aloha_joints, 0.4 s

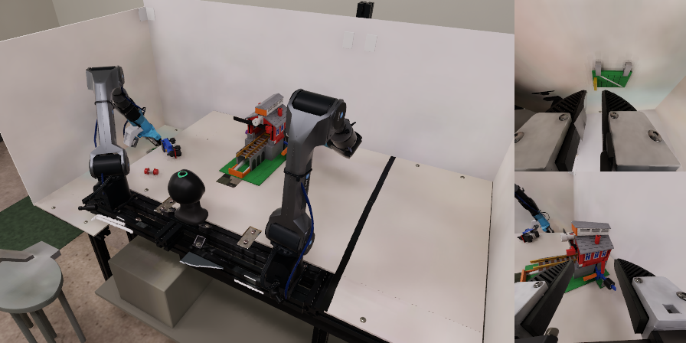R joints -8 96 -47 -79 -60 31, 402 -127 314, 56 79 -24, 82 -51 25, 70. L joints 39 130 -78 -43 33 -91, 409 511 58, 43 -11 -90, 23 97 -1, 23. Camera -543 -509 840, 71 40 -57, 49 -87 0
[0.676, 2.277, -1.357, -0.750, 0.572, -1.594, 0.25, -0.141, 1.681, -0.815, -1.383, -1.042, 0.542, 0.74]

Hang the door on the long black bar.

[0.649, 2.339, -1.379, -0.784, 0.533, -1.556, 0.25, -0.141, 1.681, -0.815, -1.383, -1.042, 0.542, 0.74]
